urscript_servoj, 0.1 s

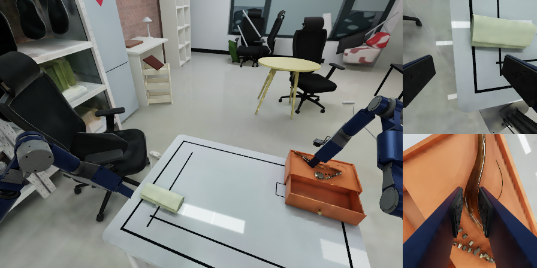R joints -39 71 107 -57 12 104 -64, 658 -457 97, 19 17 -97, 67 -74 0, 18. L joints -115 -71 118 -119 -39 104 -24, 518 276 101, 25 -34 -91, -40 -89 22, 86. Torso joints 507. Base. Camera 113 -3 654, 80 0 -61, 0 -100 0
servoj([-0.6876, 1.2435, 1.8735, -0.9873, 0.2067, 1.8073, -1.1215]) # right
rq_move(200) # right
servoj([-2.0080, -1.2473, 2.0649, -2.0741, -0.6876, 1.8139, -0.4218]) # left
rq_move(0) # left
set_torso([0.507])
set_base([0.000, 0.000, 0.0000])

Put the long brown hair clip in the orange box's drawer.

servoj([-0.6761, 1.2436, 1.8736, -0.9867, 0.2022, 1.8232, -1.1216]) # right
rq_move(218) # right
set_base([0.000, 0.000, -0.0003])
